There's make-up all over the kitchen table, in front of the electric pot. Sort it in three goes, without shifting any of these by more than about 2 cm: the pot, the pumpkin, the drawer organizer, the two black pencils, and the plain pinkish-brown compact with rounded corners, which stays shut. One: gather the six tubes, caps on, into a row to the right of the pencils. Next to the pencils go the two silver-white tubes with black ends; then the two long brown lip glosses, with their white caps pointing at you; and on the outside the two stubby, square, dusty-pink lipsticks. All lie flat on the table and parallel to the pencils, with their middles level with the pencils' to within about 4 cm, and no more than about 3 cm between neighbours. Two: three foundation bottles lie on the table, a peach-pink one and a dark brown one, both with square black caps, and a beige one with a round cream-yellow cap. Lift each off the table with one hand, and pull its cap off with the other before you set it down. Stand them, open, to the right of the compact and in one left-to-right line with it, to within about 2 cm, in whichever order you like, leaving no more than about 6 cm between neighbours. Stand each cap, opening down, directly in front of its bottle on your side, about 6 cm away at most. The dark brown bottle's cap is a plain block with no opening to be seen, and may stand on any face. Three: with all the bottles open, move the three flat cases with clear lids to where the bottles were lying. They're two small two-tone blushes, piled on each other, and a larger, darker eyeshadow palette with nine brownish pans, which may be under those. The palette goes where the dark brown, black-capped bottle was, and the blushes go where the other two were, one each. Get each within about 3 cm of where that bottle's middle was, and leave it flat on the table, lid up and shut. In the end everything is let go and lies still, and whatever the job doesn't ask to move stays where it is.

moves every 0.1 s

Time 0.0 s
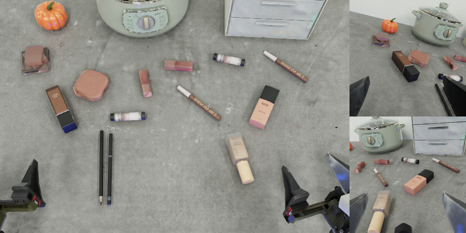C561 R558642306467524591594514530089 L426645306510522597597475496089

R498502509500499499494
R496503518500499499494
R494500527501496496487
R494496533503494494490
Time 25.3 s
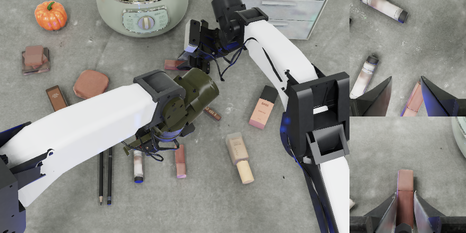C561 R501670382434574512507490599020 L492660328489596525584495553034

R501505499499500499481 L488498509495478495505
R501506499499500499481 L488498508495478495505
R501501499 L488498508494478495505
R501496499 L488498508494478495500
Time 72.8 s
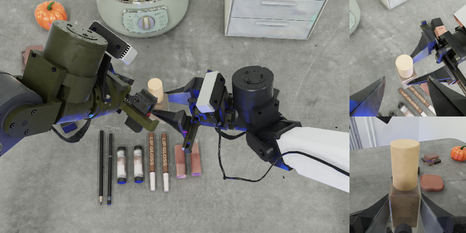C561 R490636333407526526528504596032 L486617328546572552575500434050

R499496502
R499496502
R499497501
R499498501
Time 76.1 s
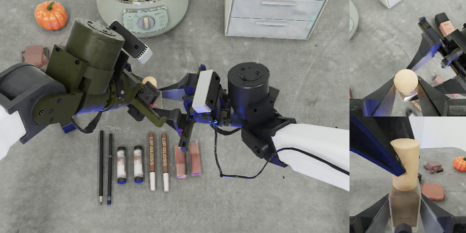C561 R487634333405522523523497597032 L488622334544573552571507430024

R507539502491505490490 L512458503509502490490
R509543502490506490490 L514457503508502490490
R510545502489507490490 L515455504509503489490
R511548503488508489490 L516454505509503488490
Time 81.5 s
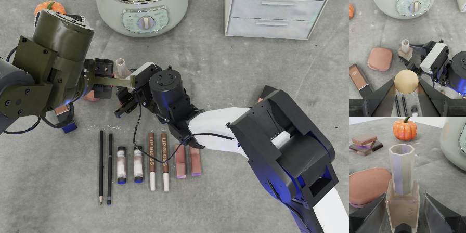C561 R468664368432532566570502571043 L465619338510575565599499486024

hold
R503498497
R506496494
R512487488 L501508504
R517478485 L501516508
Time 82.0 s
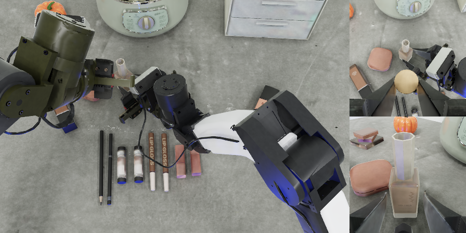C561 R472664364433535566570502571043 L465620339509575565599499487024

R522478486501501501500 L502526512
R526482487500502500500 L504530514
R528485487498504498507 L506531515
R529486488497504497507 L506530516
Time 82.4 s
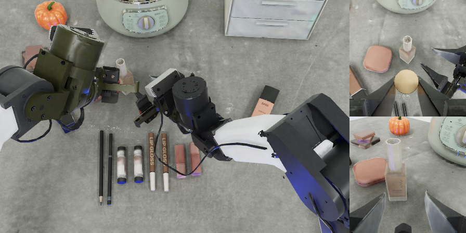C561 R482659359436537567573502568048 L465632343508576565599500488024

R530488488496505497508 L505531516
R531491488496505497505 L505531516
R531492488496505497505 L505531515
R530491489496504496500 L505531514
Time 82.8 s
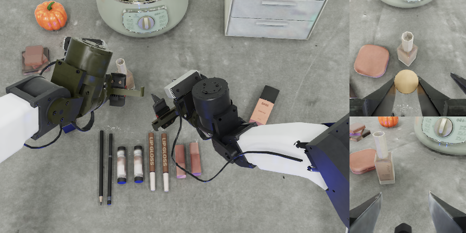C561 R494656354442544569577502563055 L466644349508576565599500488024

R531491489495504496500 L505532514
R531492488495504496500 L505532514
R531493488496504497500 L505532513
R527493490497503497500 L504529511
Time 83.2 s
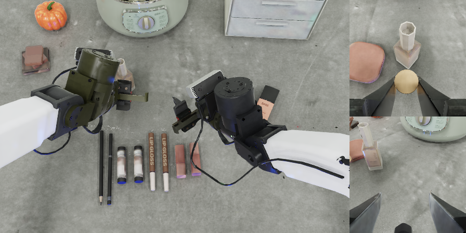C561 R506653350449551569581503559056 L467656353508576565599500488024

R518494493498502498500 L503520507
R512495495 L503517505
R509495496 L503517504
R508494497 L502518502
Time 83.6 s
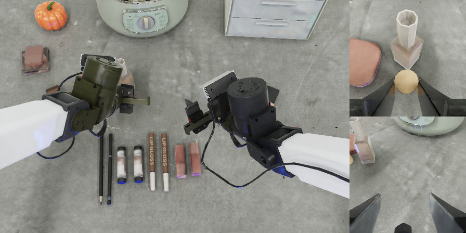C561 R511653349451554569583503556056 L467662355509575565599499488024

R505494497 L502515502
R503495498 L502509501
R500495499 L502508500
R499496499 L501509500
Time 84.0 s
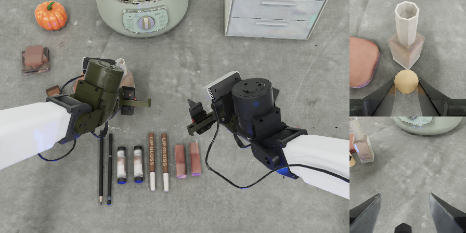C561 R513652348451554569583503556056 L467665356509575565599499488024

R499496499 L501512499
R499495499 L501511499
R499495500 L502510499
R499496500 L502509499
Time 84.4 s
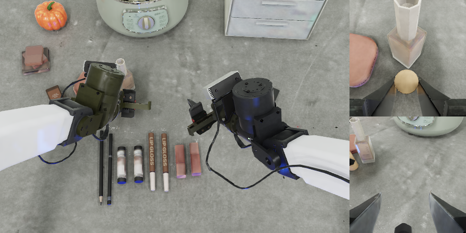C561 R512652348451553569582502557056 L467667356509575565599499488024

R499498500 L501507499500502500514
L501505499500502500513
L502504499500501500510
L502504499
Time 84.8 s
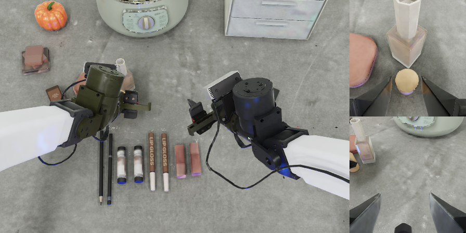C561 R512651348450553569582502557056 L467668356509575566599499487035

L501504498
L501503498
L501502499
hold
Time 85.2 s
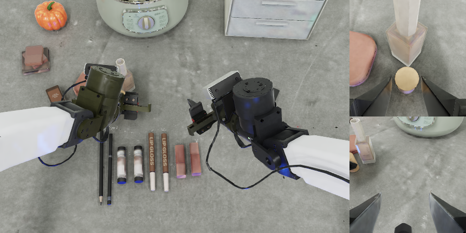C561 R512651348450553569582502557056 L467669356509575565599499487035

hold
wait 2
R498492496 L500495497
R495484492499499499500 L499490495
R493478488497497497500 L496480490499503501500
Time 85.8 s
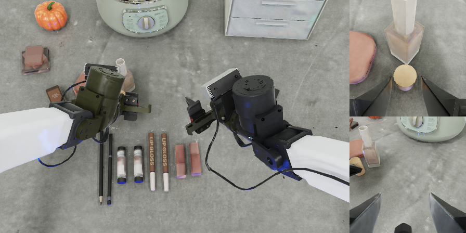C561 R511646346449552568581502559056 L467667354510575565599499486035

R492477485495495495500 L493473486499505503500
R492477483494494494500 L490479489499511506500
R492478482493493494500 L488489493498516510500
R492479482492492493500 L488496495497519512506
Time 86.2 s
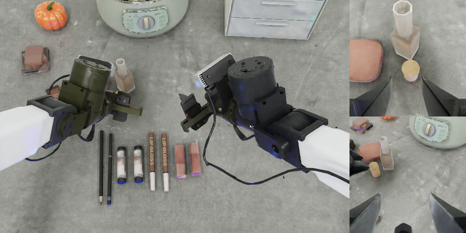C561 R507634341447558561576501565056 L464661351513577562595507471036

R492479481492492493500 L490496496498521511506
R492479481492492493500 L491494499499521510505
R491478481493492493500 L492493500499521510500
R491478481493492493500 L493493500499521511500
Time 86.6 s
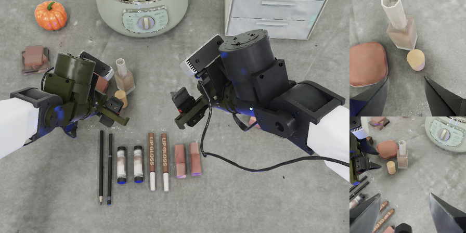C561 R503623335445566552569500573056 L461660350518581555583518447042

R490478481493492493500 L493494499499521511500
R489480482493493494500 L492494499499521510505
R488482482494495495500 L491495499499521510505
R491492488496498497500 L492496499499521510505
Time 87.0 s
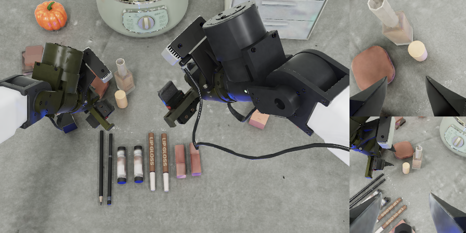C561 R497613329444571543562501579056 L457658350521585549563527427046

R494500495497500498500 L492497499498521510500
R498505500498501498500 L492497499498521510500
R500503501 L492497498498521510500
R501502500 L492498498498521511505
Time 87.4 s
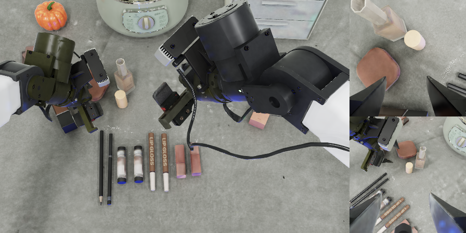C561 R496613329445572542561501579056 L455657351521589542538532413049

R501503500 L492498498498521510505
R501503500 L491498498497521510500
R501503500 L491498498497521510500
R501502500 L491498497497521510500
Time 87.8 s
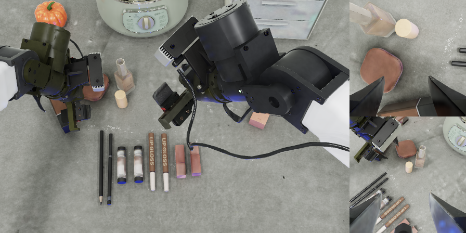C561 R496613329445572542562501579056 L452657351519592535514533406052

L491499497497521510500
L491499497498520510505
L490499497498520511505
L489498498497520511500
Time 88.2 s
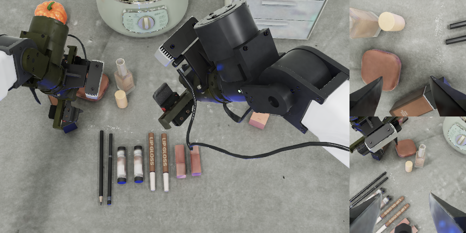C561 R497613329446573542562501578056 L449657351514595528481530406057

L489498498497520511500
L489499497497520510500
L489499497497521510500
L488499497497521511500
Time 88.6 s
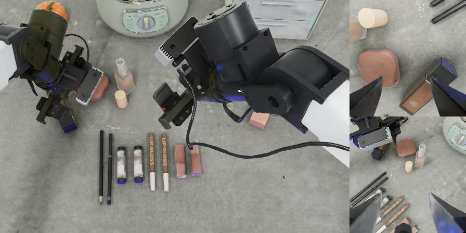C561 R497613329446573542562501578056 L446657351508597522454524414057

L489499497497520511500
L489499497497520511500
L489499497497520511500
L488499497497521511500
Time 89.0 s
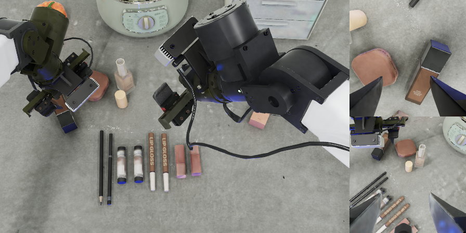C561 R497613329446573542562501578056 L443657351501598520434515427057

L488500497497521511500
L486500497497519510500
L486501497497516509500
L487501498497513508500
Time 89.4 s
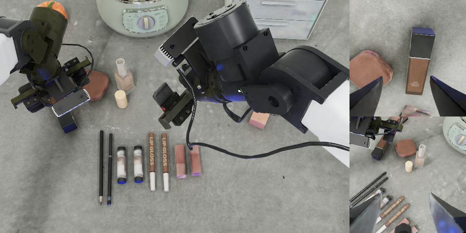C561 R497613329446573542562501578056 L439657351493598519415504447057

L492501497497507505500
L493501497498503502500
L492502498498502501500
L491504498
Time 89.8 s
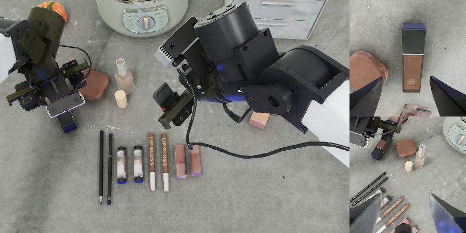C561 R497613329446573542562501578056 L437658351491598518413501451057

L492506498498502501500
L495505497
L497503496
L497502496
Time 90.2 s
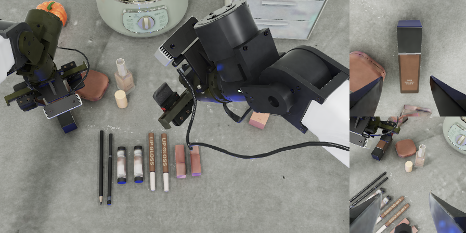C561 R497613329446573542562501578056 L435659352491598518412500453057

L497501496
L497500496
L498500496
L499500496
L499500498
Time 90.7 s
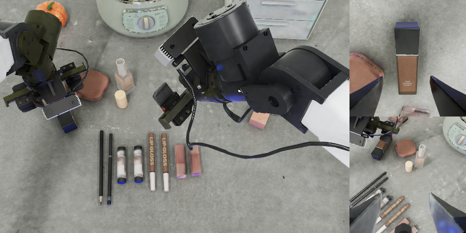C561 R497613329446573542562501578056 L435659351490598517412500453057

hold
hold
hold
hold
L500507502
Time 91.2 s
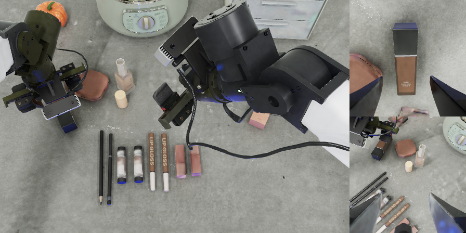C561 R497613329446573542562501578056 L435659351490598517412499453057

L499514503
L498522504
L498526504
L499523504
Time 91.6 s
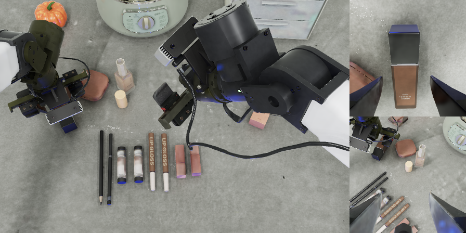C561 R497613329446573542562501578056 L434667352490598516412499453057

L499518504
L499512503
L499509502
L500506501500500500460
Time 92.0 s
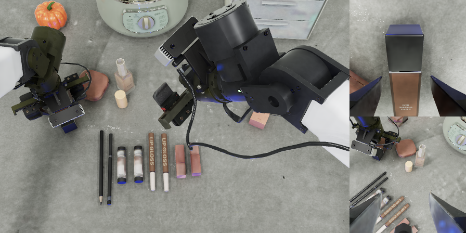C561 R497613329446573542562501578056 L433671353490598517412499453050

L500503500500500500460
L500502500500500500460
L500502500500500500470
L500502500500500500469
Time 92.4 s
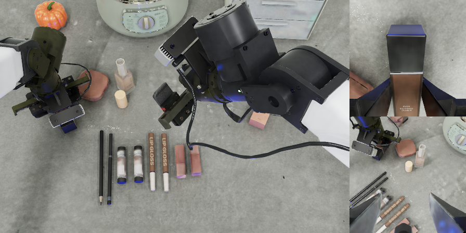C561 R497613329446573542562501578056 L433671353490598517412499453032

L500502499500500500469
L500497499
L500493500
L500483500
L500473500
L500477502
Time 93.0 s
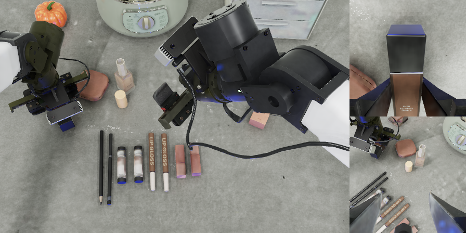C561 R497613329446573542562501578056 L433668352490598515412498453032

L500487502
L500495501
L500495502
L501495502
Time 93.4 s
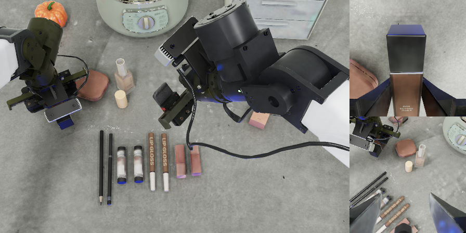C561 R497613329446573542562501578056 L433666352490598516412499453032

L500496502
L500498501
hold
hold
L509495497500499498490
